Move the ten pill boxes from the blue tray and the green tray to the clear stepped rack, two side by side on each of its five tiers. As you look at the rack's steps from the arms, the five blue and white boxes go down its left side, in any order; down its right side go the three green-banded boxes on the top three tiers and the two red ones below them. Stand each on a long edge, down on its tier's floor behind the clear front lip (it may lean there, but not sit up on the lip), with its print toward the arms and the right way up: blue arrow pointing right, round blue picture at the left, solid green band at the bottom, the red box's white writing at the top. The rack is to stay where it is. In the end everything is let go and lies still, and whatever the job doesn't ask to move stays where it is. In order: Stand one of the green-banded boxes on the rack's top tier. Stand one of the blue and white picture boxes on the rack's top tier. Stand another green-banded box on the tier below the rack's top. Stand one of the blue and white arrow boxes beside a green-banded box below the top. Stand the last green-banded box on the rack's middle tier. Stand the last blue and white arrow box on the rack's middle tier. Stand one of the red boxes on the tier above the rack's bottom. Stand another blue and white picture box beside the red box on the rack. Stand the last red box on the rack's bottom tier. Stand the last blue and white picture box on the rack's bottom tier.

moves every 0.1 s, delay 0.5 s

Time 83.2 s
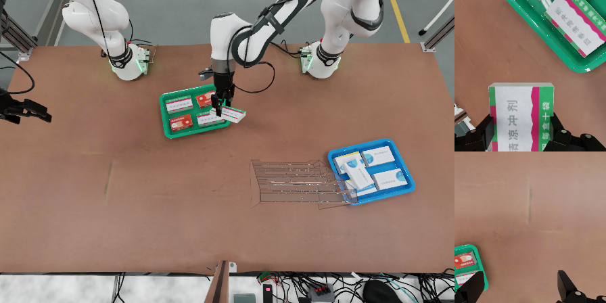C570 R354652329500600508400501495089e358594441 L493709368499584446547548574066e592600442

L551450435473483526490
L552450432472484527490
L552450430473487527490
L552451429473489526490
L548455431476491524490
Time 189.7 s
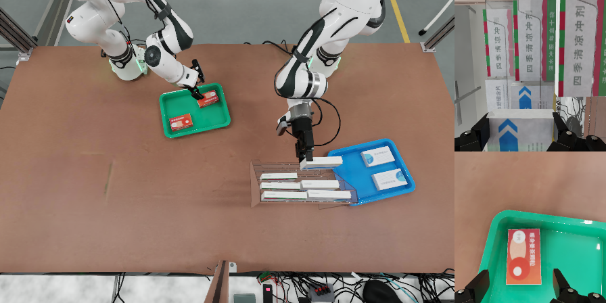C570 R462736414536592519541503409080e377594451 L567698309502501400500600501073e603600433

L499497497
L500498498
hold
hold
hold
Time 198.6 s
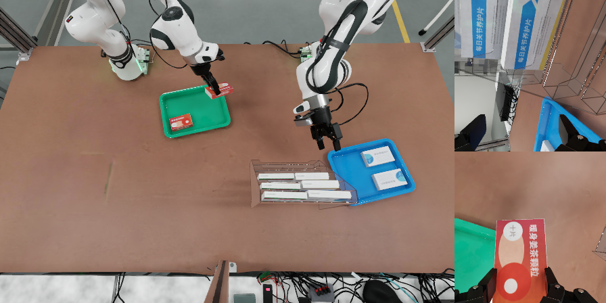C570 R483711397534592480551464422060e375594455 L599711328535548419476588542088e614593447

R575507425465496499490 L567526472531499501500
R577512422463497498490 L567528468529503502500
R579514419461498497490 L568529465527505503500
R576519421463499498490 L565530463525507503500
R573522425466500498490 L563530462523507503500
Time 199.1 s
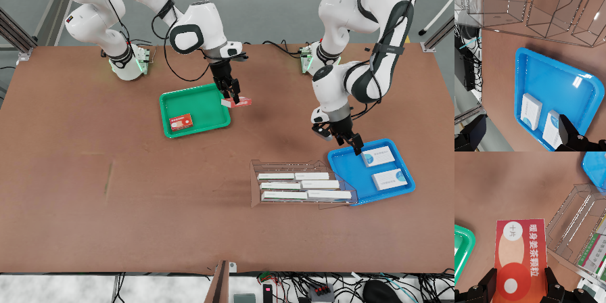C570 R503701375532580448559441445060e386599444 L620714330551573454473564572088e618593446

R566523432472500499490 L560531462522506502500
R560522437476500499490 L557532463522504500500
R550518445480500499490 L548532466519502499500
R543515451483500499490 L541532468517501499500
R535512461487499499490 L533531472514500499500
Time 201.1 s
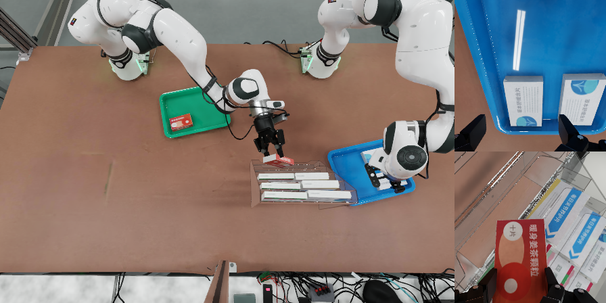C570 R543713320531526408560420497060e426650424 L664736310541591507479501598088e623615408

R509508500498498501490 L510507497
R509508500498498501490 L507506497
R508507500 L503503498
R508504500
R507502500
R507502500 L500498500
R506502500 L500498500
R506503501
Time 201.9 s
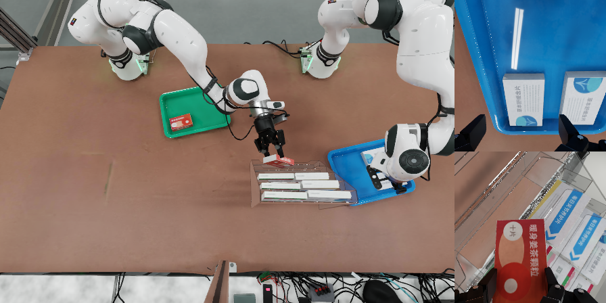C570 R544714320531526408561420498060e427651424 L667738309541591509478500598088e624617406

R506503501
R506503501
R506503501
R506503501
R506503501
R505501500
R504500500
R503498500
R502498500
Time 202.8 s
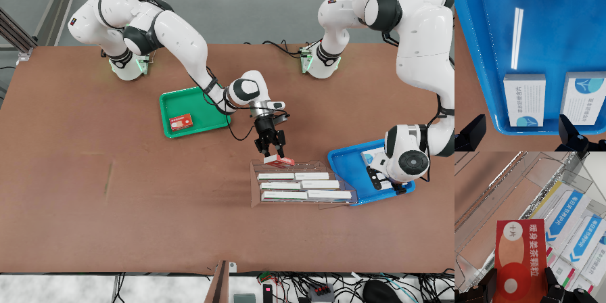C570 R544715320531526409561421498060e427652424 L667738309541591510478500598088e624618405

R502498500
R501498501
R501498501
R501498501
R501498501
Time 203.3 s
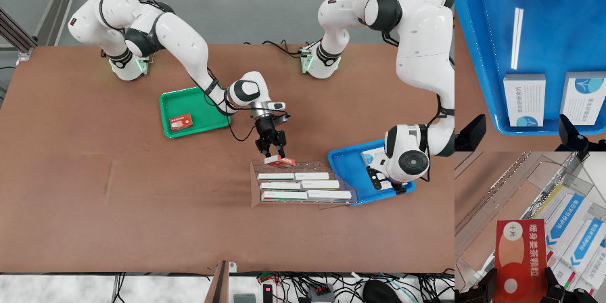C570 R545716320532526409561421499060e427654423 L667738309541591510478500598088e624618405

R501498501
R501498500
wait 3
R502500494500499499490 L502510501
R503501488 L504522501500500501500
R503503484 L506531502
R502505482500499499490 L507538501
R501508483 L508540499
R501508485 L508538498498499502500
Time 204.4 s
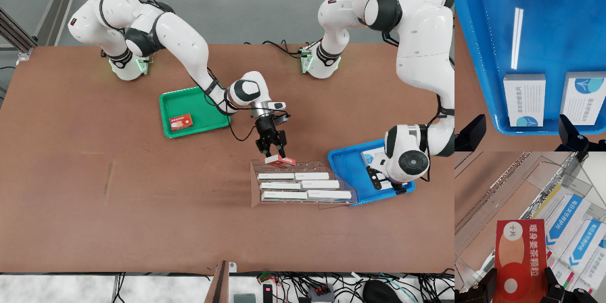C570 R546715320532525409561421499060e427654423 L667738309541591510478500598088e624618405

R500511489 L507533497497499501500
R500515493 L506528496497499501500
R500518496 L505524495497499501500
R500519497 L504521495497499500500
R499515496 L504517494497499500500
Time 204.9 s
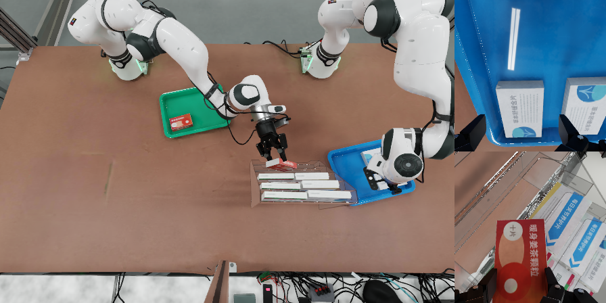C570 R547716316533524409561420501060e427659422 L668747310541591511478497598088e624621403

R499512496 L504514494497499500500
R499510496 L505512493497499500500
R499510496 L505512493497499499500
R499510496 L505512494497499499500
R498507496 L505514494497499499500
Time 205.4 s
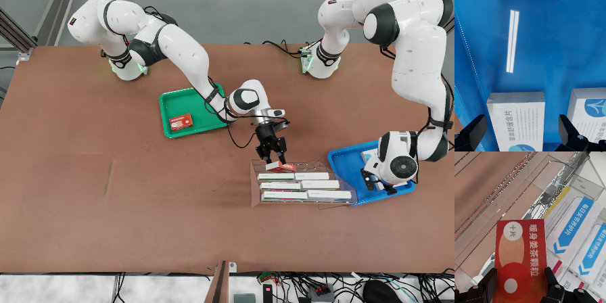C570 R547721315534524409561421501060e428664421 L669755311540591511479497598088e626624400

R498504496 L505515494497499500500
R498502496 L505513494497499500500
R498500496 L505511494497498500500
R498501496 L504509493497498499500
R498501496 L503508493497499499500
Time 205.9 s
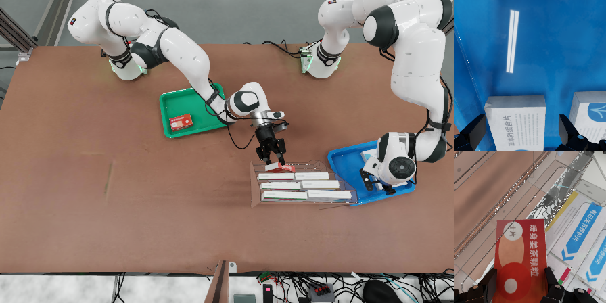C570 R547725315534525409561421501060e428667421 L670757311540591511479497598088e626625399

R498501496 L503507494
R498501496 L503507494
R498502496 L503507494
R498502496 L503507495
R497502497 L503507495
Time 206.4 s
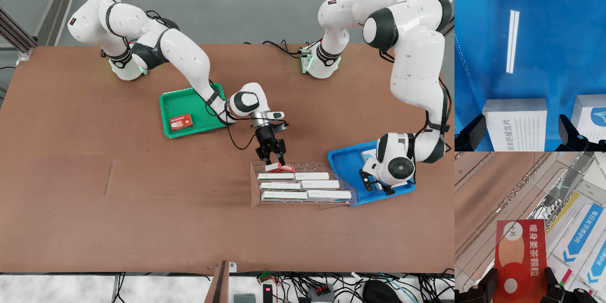C570 R547725315534525409561421501060e428668421 L670758311539591511479497598088e626626399

R497502497 L503507495
R497501497 L503507495
R498501497 L503507495
R498501497 L503507496
R498501497 L503506497
R498502497 L502503497
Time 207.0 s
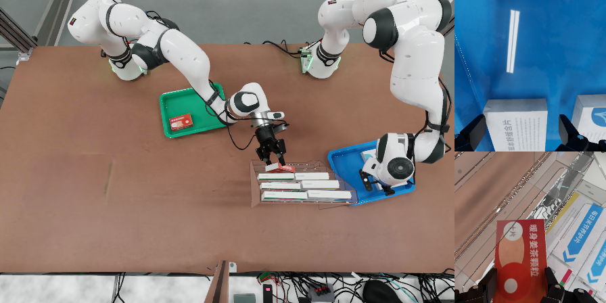C570 R547725315534524409561421501060e428668421 L670758311540591511479497598088e626627398

R497502497 L501501498
R498502497 L500499498
R498502498 L499498499
R498501498 L499498499
R499501498 L500498500
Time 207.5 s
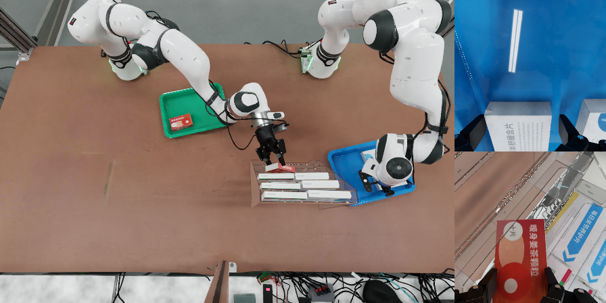C570 R547725315534524409561421502060e428668421 L671760310540591509478500598088e627627398

R499501498
R499501498
R498502499
R498502499
R498502499
R499502499
R499502499
R499502499
R499501499501500499516 L499499501500500500460
R499501499501500499516 L499499501500500500460
R499501499501500499516 L499499501500500500460
R499501500501500499509 L499499501500500500460
L500500502501499500460
L500500502501499500460
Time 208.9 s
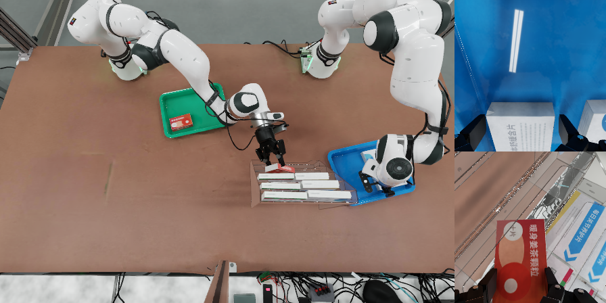C570 R547726314534524409561421501060e428668420 L671760310540591509478500598088e627628398

L500500502501499500460
hold
L500500502
hold
hold
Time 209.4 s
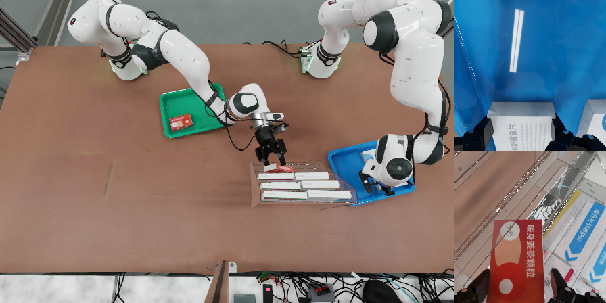C570 R547726314534525409561421501076e428668420 L671760309540591509478500598069e627628398

hold
hold
R498499504
R497498508
R495496514
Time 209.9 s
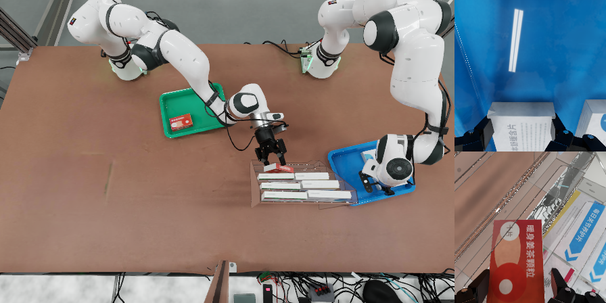C570 R547726314534525409560420501076e428668420 L671760310540591509478500597069e627628398

R493493520
R489489530
R484487537
R470484545506507493500 L499496500
R458483551513512485500 L499492500
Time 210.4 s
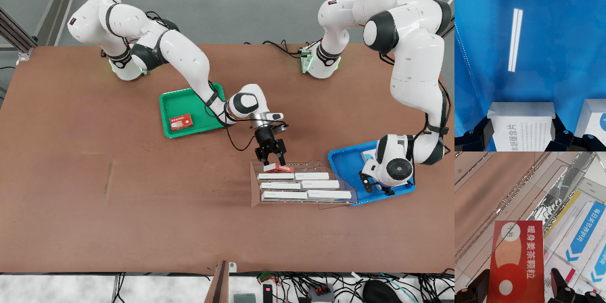C570 R547726314534525409560420500076e428667420 L671760310540591510477500597069e627628398

R444483555519519477500 L496481501
R433484556524524472500 L494470503
R425487555526530470500 L484453509495501499490
R423490554526533469500 L475438514490501497490
R424492549524536469500 L457428526482500493490
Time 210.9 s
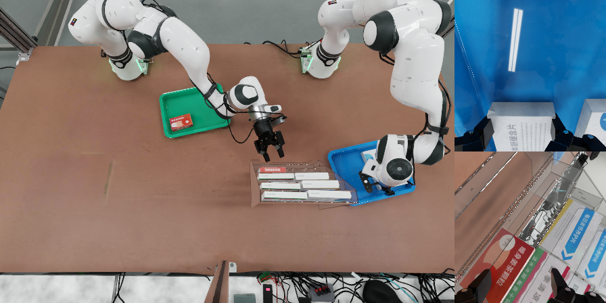C570 R545726324535527410555417497076e428655425 L671760310540591510477500597069e627628398

R426495546522538468500 L440424536476501489490
R428497541519540468500 L428432544472501488490
R430498537518542469500 L422442549471501489490
R433498535516544469500 L423455548471502491490
R435497533514544470500 L426464544470503492490
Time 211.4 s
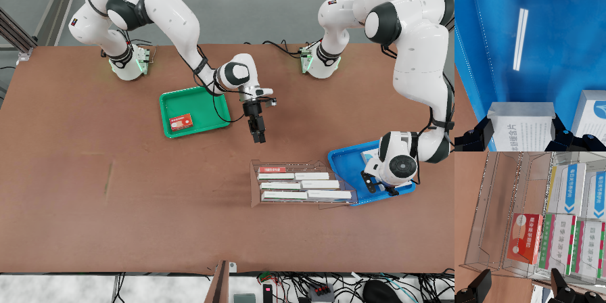C570 R528721341522543412512410459076e420630432 L668749307542590505476505597069e625622403

R438497532513545470500 L428471540469505493490
R438498531512546471500 L429473537467506493490
R439499531511547472500 L425476534464509495490
R440499530511548473500 L421477532461512497490
R440500531510549475500 L417480529460515499490
